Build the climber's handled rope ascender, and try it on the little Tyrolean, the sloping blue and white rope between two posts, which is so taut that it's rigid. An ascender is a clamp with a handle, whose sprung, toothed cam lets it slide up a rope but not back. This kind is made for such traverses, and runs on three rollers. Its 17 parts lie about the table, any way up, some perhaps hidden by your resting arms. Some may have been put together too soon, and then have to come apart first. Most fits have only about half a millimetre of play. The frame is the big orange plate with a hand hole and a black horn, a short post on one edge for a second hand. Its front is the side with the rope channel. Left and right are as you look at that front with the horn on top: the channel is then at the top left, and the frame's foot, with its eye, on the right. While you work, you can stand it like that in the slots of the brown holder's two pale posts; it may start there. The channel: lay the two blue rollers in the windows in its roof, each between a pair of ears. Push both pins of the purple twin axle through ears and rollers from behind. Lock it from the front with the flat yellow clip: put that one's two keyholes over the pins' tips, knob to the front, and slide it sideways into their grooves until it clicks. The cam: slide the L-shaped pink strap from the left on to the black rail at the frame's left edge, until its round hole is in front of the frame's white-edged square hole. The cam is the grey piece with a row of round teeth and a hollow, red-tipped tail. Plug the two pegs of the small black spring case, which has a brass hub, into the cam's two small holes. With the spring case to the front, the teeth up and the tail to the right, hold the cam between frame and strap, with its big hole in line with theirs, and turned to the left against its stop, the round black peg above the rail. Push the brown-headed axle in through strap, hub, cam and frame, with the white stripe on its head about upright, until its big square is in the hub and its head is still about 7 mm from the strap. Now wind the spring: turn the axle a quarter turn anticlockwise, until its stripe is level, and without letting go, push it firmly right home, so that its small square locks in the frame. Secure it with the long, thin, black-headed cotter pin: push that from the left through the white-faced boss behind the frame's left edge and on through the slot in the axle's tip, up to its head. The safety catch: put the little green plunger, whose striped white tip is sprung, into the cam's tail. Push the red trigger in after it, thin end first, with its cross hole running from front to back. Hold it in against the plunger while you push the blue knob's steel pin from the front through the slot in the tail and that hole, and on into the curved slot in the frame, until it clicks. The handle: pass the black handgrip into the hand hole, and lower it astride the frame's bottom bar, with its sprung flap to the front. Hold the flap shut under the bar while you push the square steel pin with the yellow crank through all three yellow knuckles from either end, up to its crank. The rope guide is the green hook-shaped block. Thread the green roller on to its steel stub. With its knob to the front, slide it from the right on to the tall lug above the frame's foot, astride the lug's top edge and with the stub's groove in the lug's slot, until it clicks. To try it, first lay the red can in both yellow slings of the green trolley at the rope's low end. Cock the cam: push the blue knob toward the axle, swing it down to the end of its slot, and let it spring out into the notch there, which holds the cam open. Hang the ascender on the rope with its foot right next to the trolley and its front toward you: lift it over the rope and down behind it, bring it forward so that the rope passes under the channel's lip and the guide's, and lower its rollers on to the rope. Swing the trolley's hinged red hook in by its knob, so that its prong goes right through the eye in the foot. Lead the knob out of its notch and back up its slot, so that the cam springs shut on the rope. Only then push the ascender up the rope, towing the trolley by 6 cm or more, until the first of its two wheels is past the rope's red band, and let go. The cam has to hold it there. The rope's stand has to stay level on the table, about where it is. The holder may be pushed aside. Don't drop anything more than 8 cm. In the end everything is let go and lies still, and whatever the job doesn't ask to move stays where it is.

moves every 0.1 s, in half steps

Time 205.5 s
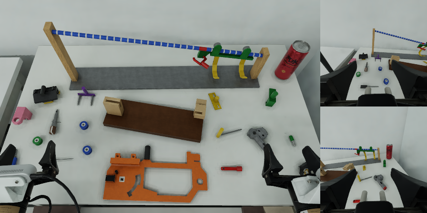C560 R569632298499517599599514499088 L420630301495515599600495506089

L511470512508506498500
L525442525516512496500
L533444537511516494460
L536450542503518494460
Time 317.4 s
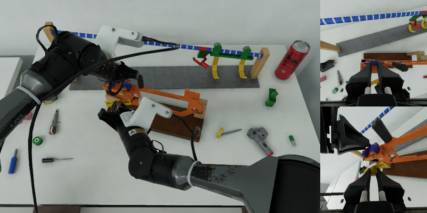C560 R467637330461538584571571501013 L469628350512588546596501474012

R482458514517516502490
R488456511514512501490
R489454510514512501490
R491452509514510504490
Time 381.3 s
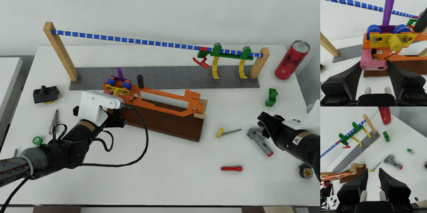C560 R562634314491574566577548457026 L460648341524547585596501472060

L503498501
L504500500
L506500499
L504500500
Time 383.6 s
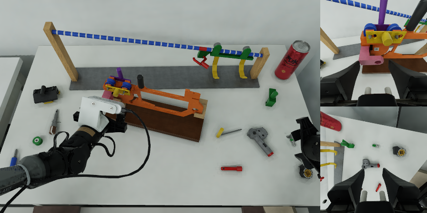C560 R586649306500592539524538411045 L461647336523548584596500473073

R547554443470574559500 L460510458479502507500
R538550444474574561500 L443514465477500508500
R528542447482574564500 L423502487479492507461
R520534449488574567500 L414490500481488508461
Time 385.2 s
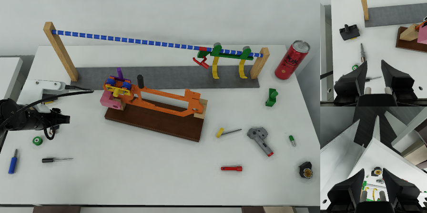C560 R612665285478586546415507447045 L418650329500590543600503495035

R457482516512500523500 L401544493479466500500
R457482516512500523500 L433570485480474497500
R460484514511498521500 L469576476478484493500
R464488510507498517500 L486570469477490492500
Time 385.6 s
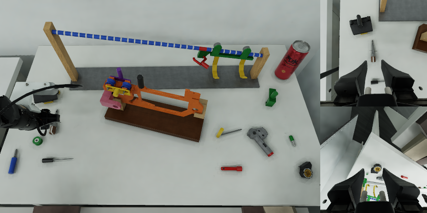C560 R610664287475583549414505448045 L410657330494593537600505503035

R472492506505498513500 L490548469481490490500
R479496502503498510500 L490532473486490491500
R488498502 L491520475489490492500
R494498501 L492518477489488492500
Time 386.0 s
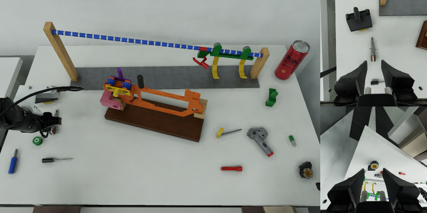C560 R607663287471581550415501448045 L410660329495594535600505502035

L491518475489488492500
L491518475489490492500
L493516479489490492500
L498510483492494493500
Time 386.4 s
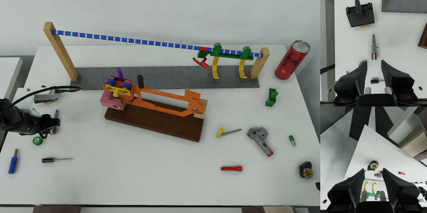C560 R607663287470581550415501448045 L409662328495595532600503505035

L501506488495496496500
L502502495
hold
hold
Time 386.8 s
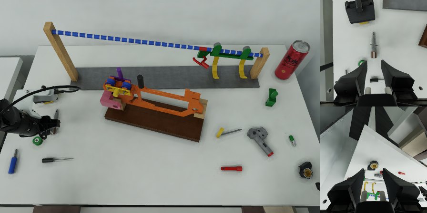C560 R607663287470581550415501448045 L409662326496595530600501507035

hold
R502520508497504495500
R503538514495508491500
R505538513495508491500
R499532516497504495500
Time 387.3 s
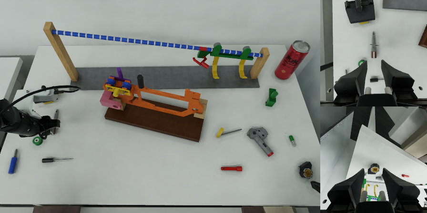C560 R606667289473582550412501452045 L409662326496595530600501507035

R495526516
R492522515501500497500
R494520514
R495518512502498499500
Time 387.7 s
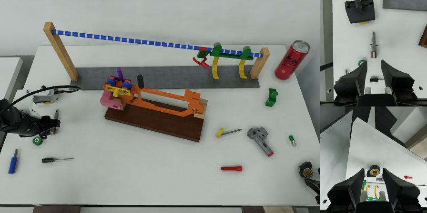C560 R605670291473582551412501453045 L409662326496595530600501507035

R494516510
R496514509
R495514507
R497512506499498498500
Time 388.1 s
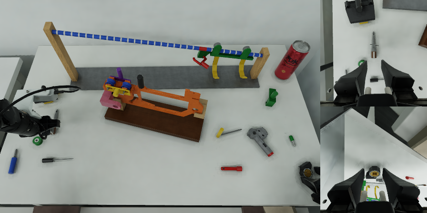C560 R603672293473581552412500453045 L409662326496595530600501507035

R496510505
R497506504
R498506501
R499504498
